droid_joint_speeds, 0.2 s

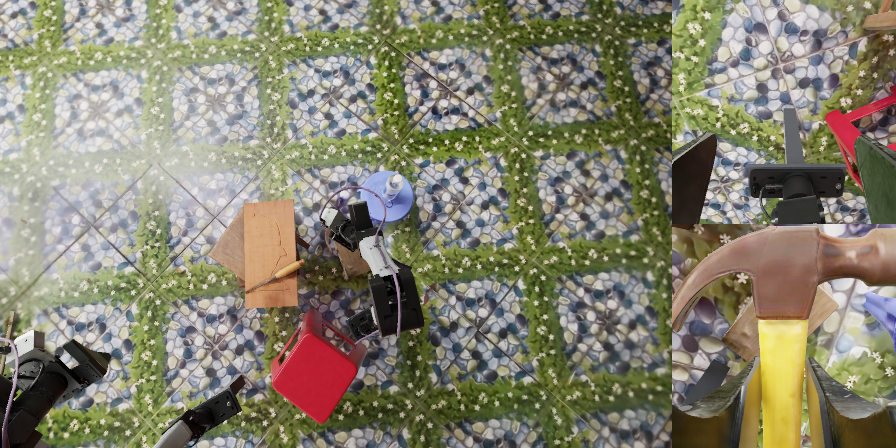R joints -16 94 39 -19 -23 -44, 273 -342 361, 36 30 -89, 54 -84 -6, 27. L joints 11 86 110 -88 6 9, 273 350 686, 46 -1 -89, 1 -100 2, 87. Camera 165 -240 1483, 15 -8 -99, -49 -87 0

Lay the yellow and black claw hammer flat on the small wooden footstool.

[-0.15, 0.29, -0.46, 0.82, 0.04, 0.10, 1.00, 0.00, 0.00, 0.00, 0.00, 0.00, 0.00, 0.00]
